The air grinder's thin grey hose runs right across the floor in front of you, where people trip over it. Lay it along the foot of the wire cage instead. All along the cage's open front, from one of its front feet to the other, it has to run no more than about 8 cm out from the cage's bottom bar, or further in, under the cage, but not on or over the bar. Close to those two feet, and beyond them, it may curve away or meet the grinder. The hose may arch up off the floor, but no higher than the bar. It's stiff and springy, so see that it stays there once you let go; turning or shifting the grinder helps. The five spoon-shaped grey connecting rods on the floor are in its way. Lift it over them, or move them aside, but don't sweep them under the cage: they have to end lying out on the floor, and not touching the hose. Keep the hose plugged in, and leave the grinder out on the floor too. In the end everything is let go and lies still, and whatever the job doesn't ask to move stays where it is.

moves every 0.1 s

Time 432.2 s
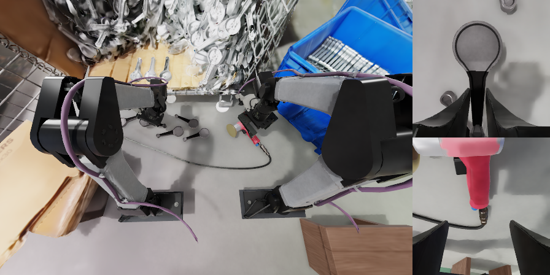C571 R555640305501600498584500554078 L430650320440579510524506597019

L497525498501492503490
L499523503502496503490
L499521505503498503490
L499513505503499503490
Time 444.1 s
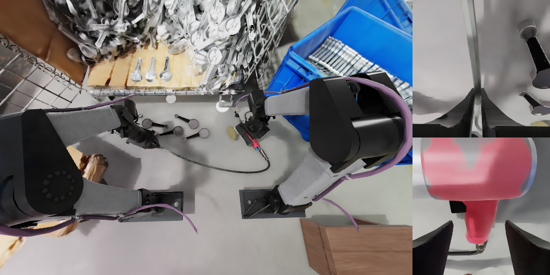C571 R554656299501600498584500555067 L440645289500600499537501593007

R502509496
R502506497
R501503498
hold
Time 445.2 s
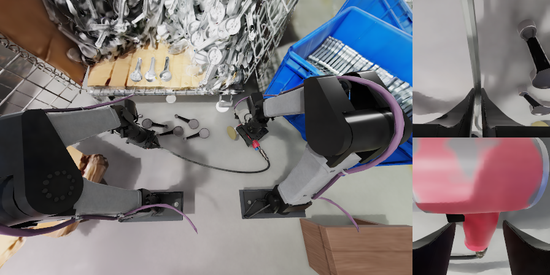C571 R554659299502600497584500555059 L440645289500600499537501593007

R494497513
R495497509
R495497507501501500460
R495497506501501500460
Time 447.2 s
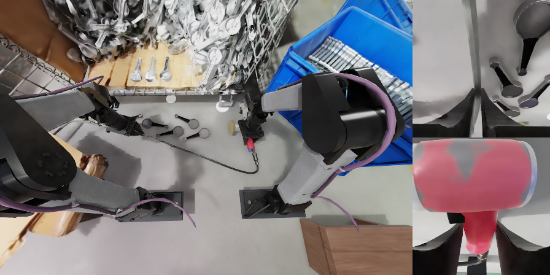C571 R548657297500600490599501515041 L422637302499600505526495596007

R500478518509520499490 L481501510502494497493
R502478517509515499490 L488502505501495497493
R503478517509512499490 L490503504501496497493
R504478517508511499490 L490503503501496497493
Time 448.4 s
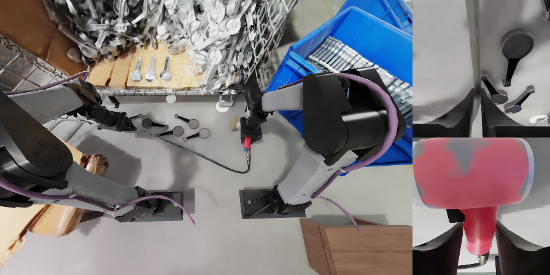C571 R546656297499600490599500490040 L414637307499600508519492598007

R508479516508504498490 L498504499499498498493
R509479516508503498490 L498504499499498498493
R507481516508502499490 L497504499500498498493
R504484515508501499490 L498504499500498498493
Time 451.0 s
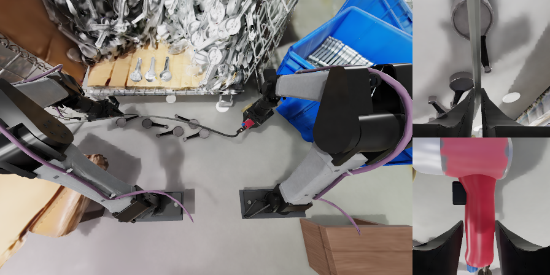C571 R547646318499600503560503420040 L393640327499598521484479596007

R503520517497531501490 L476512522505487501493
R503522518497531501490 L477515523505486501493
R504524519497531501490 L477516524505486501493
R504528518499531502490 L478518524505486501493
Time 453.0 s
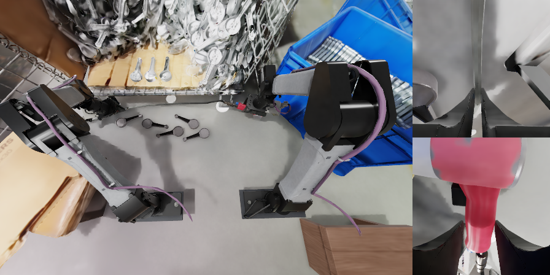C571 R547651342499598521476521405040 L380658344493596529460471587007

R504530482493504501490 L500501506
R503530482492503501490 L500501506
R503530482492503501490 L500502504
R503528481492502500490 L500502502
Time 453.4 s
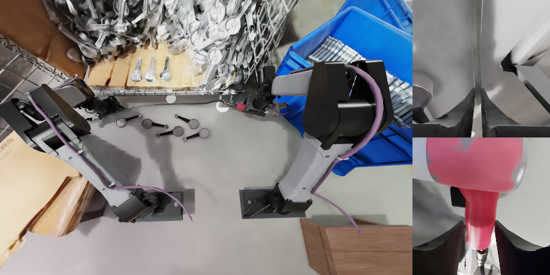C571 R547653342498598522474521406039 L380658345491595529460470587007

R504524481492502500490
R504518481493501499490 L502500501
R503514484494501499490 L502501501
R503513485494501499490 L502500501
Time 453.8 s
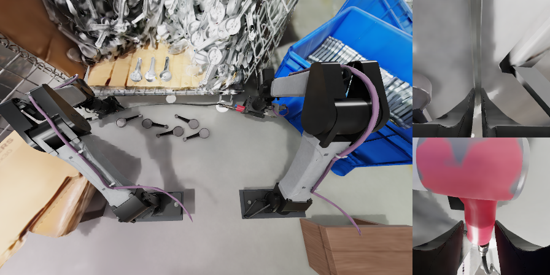C571 R547655342498598521474520406039 L379658345490595529460470587007

R503513485494501499490 L502500500
R503513485494501499490 L502500500
R503513485494501499490 L502500500
R503513485494501499490
R503513485494501499490
R503513485494501499490
R501507486496496498490
R500501486498491496490
R499500483498485495490
R498499482498480494490
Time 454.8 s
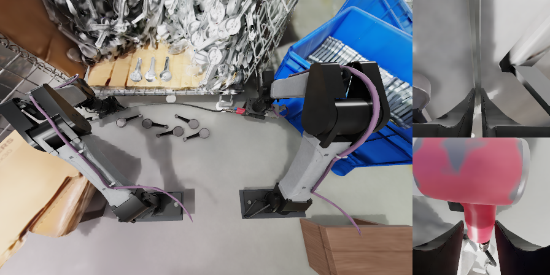C571 R547656339498598520480519404039 L380658346490595529461470587007

R497496489499479495490
R497497492500478495490 L498500498
R497497494500484496490 L498500498
R497498496500489497490 L498500498
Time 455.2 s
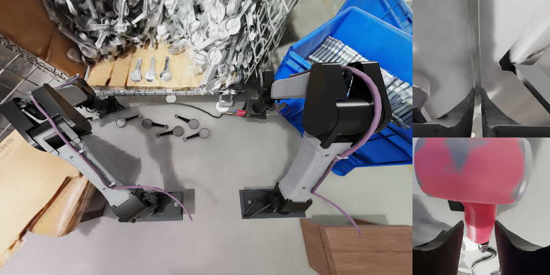C571 R547656337498598519491518402039 L380658346491595529461470587007

R498498497500498498490 L498500498
R499499498499504500490 L498501498
R500499499498509501490 L499501498
R501500500497514502490
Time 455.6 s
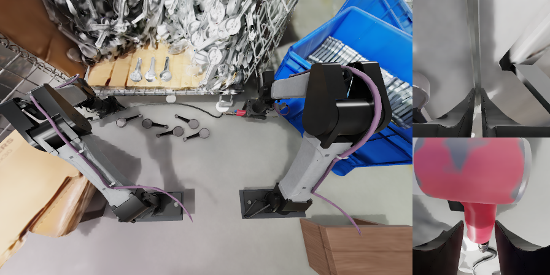C571 R547656337498598519488518402039 L380658346491595529461470587007

R501500500497515502490
R501501501497515502490
R501501500497512502490
R501501500497509501490
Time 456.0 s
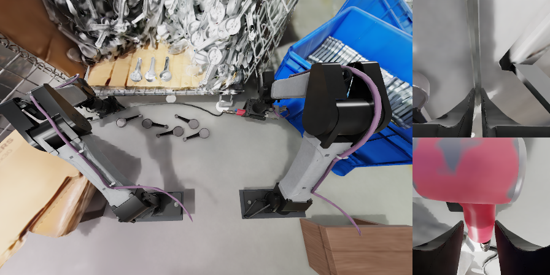C571 R547656338498598518478517404039 L380658346491595529461470587007

R500501499498506500490
R500501499498505500490
R500501499498504500490
R500501499498504500490
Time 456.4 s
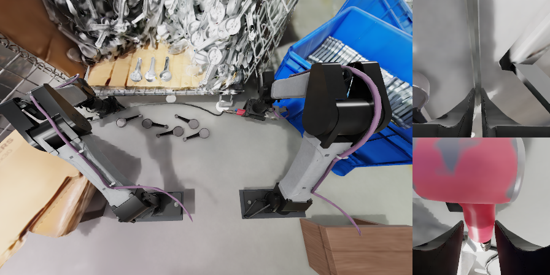C571 R548656338498598517475516405039 L380658346491595529461470587007

R500501499498503500490
hold
hold
hold
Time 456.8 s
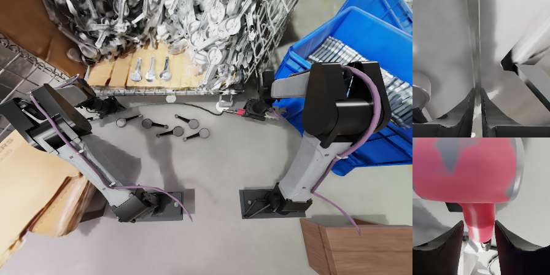C571 R548656338498599516472515405039 L381658346491595529461470587007

hold
hold
R499501500500499500515 L499499500500500500519
R500501499500499500515 L499499500500500500519
R499501499500499500513 L500499501500500500516
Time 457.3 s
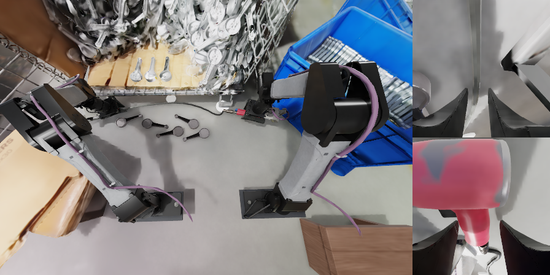C571 R548657336499599513470512405053 L381659346491595529461470587025

R499497504503497500500
R499496504503497500500
R498496503502497500500
R498496503502497500500
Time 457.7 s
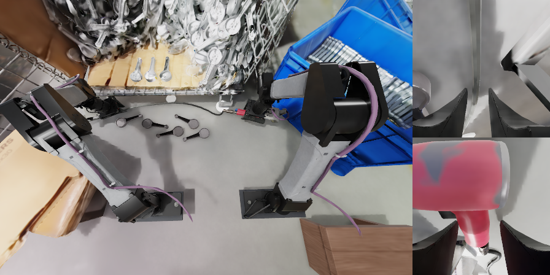C571 R548657336499599513470512405053 L381659346491595529461470587026

R500486504503497500500 L499492500501500500500
R501476505505498500500 L498485500502500501500
R502463504506499500500 L499475499
R504450504507500500500 L499465498
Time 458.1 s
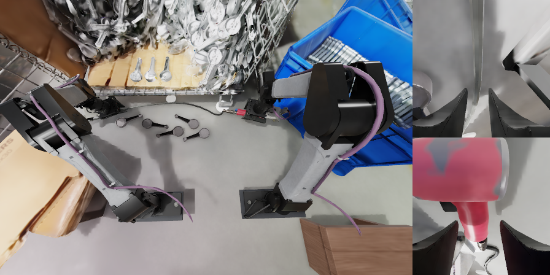C571 R548654336499599514472513405053 L381658345492596528461471587026

R505445501506500500500 L500455496503500502500
R506447497505500500500 L499449496504500503500
R507448485503493500500 L502445497503501504509
R508447475501485500500 L505446499502502504509
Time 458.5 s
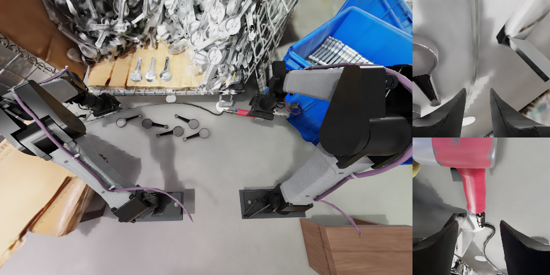C571 R551639331499599514475513404053 L382647343492596528461471587032

R508445469501478501506 L512446495498503506518
R505444469503473502506 L516445491495504508513
R503445470505472503508 L520443487491505510521
R503445471506471503500 L521443483489505511514
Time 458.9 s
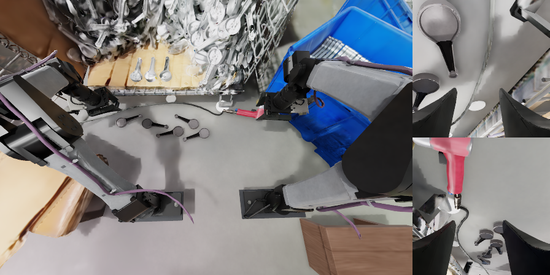C571 R554624319496599510497510401061 L390635337491598517464481591057

R503444470505470503506 L518443479487505512521
R503444470505470503500 L515443476486505513513
R503440475507469503505 L514442475486505513521
R503437477509469503500 L514442474487504514514
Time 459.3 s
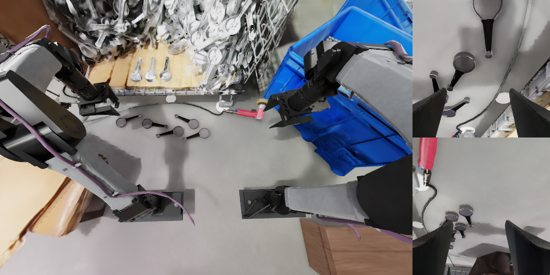C571 R557612307493600504521505402067 L398624327488599497470499595079

R501453489510477503500 L505456486494503512508
R499470500510485502500 L497469498500501510500
R497483504507492502500 L494480502502500507500
R496486504506496503500 L496484501502499505500
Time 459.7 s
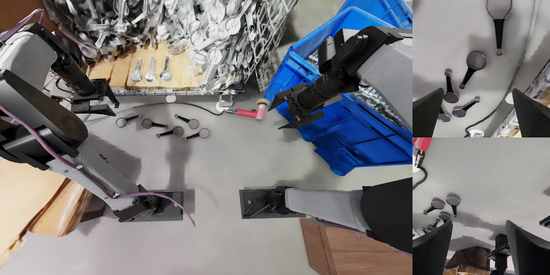C571 R558604303491599506539509408068 L400616324481598490473505596086

R496486505506498503500 L497485502503500505500
R496486505505499503500 L498485503503500504500
R497487505505500502500 L499486503503500504500
R498490503504500501500 L499488503503500503500
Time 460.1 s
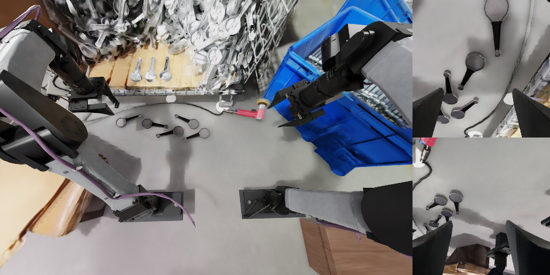C571 R557601304489599509540513409068 L399614324478597491473502596086

R499495501 L500492501
L500497501
hold
hold
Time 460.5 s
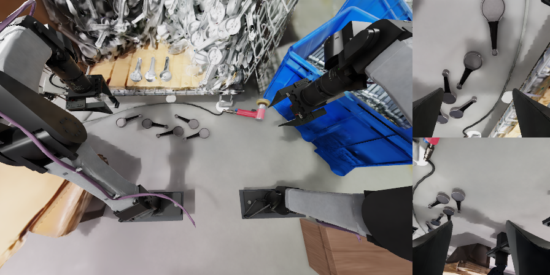C571 R557600304488599511540515410068 L399612324477597493473501596086

L501502500
hold
L501502499
hold
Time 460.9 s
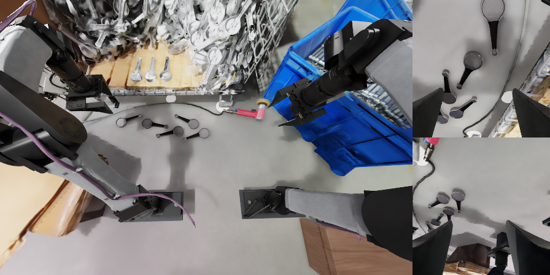C571 R557600304488599511540515410068 L399612324477597493473501596086

hold
hold
hold
hold
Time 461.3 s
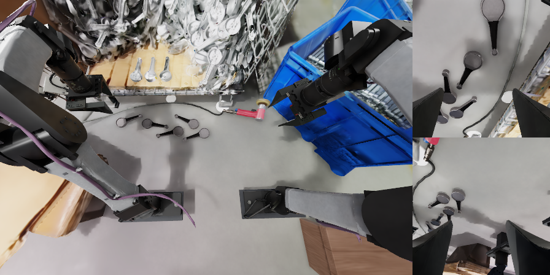C571 R557600304488599511540515410068 L399612324477597493473501596086

L501502499
L501502499
L500502499
L501502499
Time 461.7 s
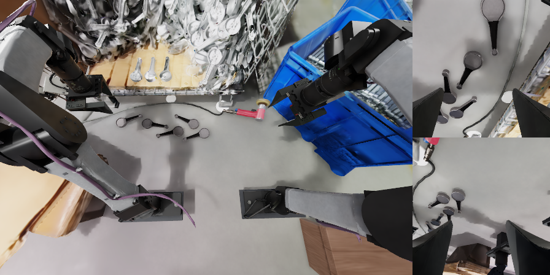C571 R557600304488599511540515410068 L399612324477597493473501596086

hold
hold
hold
hold
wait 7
done
